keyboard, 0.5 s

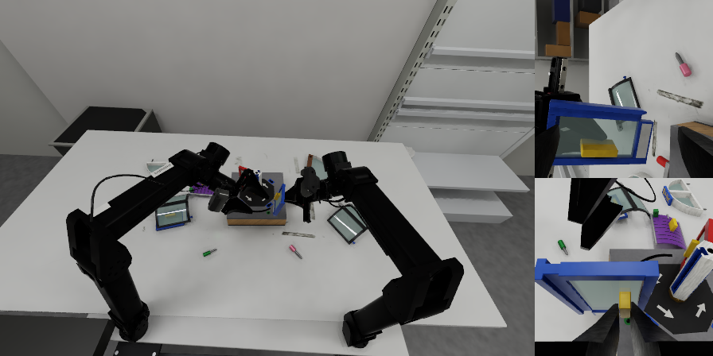R 69 548 379, -82 55 14, 9 -13 99, 8. L -12 532 348, 87 42 -26, -44 90 -3, 87. Camera 739, 3 77 64, 100 -3 0

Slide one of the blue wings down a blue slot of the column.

R> a12 r24 w52 k5 e14 l6 x8 L> a30 r11 w14 k11 q12 j2
